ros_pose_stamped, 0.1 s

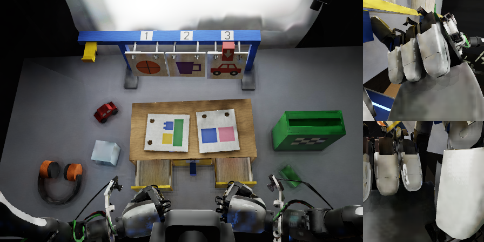R 236 -96 39, 20 22 -96, 0 -98 -22, 18, tips 40 95 67, 43 51 73, 26 76 4, 40 74 -8, 53 73 -26. L 235 133 38, 20 -20 -96, 1 -98 20, 17, tips 37 -94 69, 36 -50 71, 20 -73 12, 33 -72 -2, 47 -71 -16. Camera 145 -4 862, 35 6 -93, -1 -100 -7
right_pose: {position: {x: 0.2364, y: -0.0962, z: 0.0387}, orientation: {x: -0.989, y: 0.011, z: -0.100, w: 0.110}}
right_gripper: {position: 0.0177}
right_thumb: {thumb_x: 0.0402, thumb_y: 0.0953, thumb_z: 0.0673}
right_index: {index_x: 0.0427, index_y: 0.0510, index_z: 0.0727}
right_middle: {middle_x: 0.0261, middle_y: 0.0758, middle_z: 0.0042}
right_ring: {ring_x: 0.0397, ring_y: 0.0736, ring_z: -0.0082}
right_little: {little_x: 0.0530, little_y: 0.0732, little_z: -0.0260}
left_pose: {position: {x: 0.2349, y: 0.1326, z: 0.0381}, orientation: {x: 0.990, y: 0.016, z: 0.102, w: 0.101}}
left_gripper: {position: 0.0172}
left_thumb: {thumb_x: 0.0369, thumb_y: -0.0943, thumb_z: 0.0688}
left_index: {index_x: 0.0360, index_y: -0.0504, index_z: 0.0711}
left_middle: {middle_x: 0.0199, middle_y: -0.0727, middle_z: 0.0119}
left_ring: {ring_x: 0.0332, ring_y: -0.0717, ring_z: -0.0021}
left_little: {little_x: 0.0473, little_y: -0.0712, little_z: -0.0155}

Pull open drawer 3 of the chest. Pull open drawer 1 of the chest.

right_pose: {position: {x: 0.2091, y: -0.0957, z: 0.0377}, orientation: {x: -0.990, y: 0.012, z: -0.087, w: 0.107}}
right_gripper: {position: 0.0000}
right_index: {index_x: 0.0426, index_y: 0.0512, index_z: 0.0726}
left_pose: {position: {x: 0.2074, y: 0.1312, z: 0.0374}, orientation: {x: 0.991, y: 0.013, z: 0.088, w: 0.100}}
left_gripper: {position: 0.0000}
